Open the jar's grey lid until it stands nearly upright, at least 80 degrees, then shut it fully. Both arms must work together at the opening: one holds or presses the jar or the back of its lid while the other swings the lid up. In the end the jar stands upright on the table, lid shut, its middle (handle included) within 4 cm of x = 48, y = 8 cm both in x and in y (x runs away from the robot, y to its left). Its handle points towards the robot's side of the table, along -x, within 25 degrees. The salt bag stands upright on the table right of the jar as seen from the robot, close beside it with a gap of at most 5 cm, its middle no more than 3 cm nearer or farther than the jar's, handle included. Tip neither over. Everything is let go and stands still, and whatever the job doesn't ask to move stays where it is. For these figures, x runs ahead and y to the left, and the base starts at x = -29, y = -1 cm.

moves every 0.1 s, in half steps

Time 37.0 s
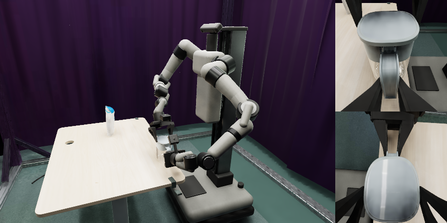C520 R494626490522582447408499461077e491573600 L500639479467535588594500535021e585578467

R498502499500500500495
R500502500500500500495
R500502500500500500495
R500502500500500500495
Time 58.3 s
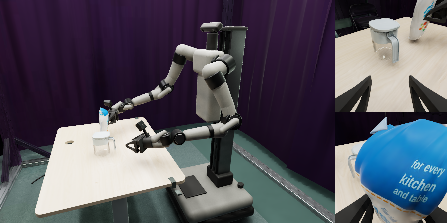C520 R405626537476522405403500524046e498584609 L450630492411526538539500592054e579601496

R511512438497518497490 L501502498
R494494456497512501490
R487486464498508506490
R495496466499506504490
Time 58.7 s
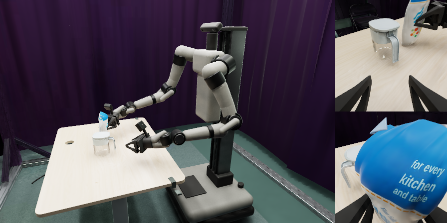C520 R405628529468522408405500532046e501588605 L450630492411526538539500592054e579601496

R497500472
R496502480498504499490
R496502482
R496498482499502502490
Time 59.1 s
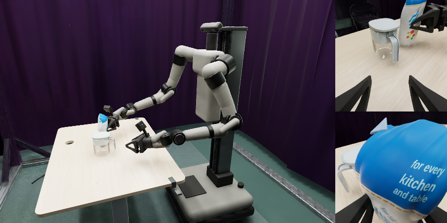C520 R405629526467522408406501535046e501588603 L450630492411526538539500592054e579601496

R495498484
R496504486
R495504490
R498506493
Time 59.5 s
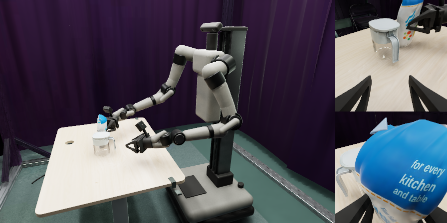C520 R405629523467521408406500534046e500588600 L450630492411526538539500592054e579601496

R498504499
R499504502
R499504502
R499504502
R499504502
R499504502
R500504500 L500504500
hold
R499504502
R499504502
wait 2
R500504500500500500527
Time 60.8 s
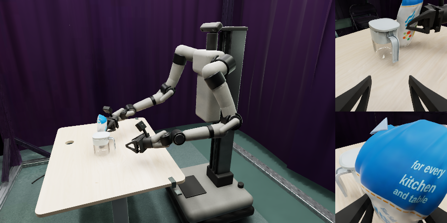C520 R405629523466521408406500534047e500588600 L450630492411526538539500592054e579601496

R500504500500502500527
R500504500500500500523
R501498498500500500505
hold
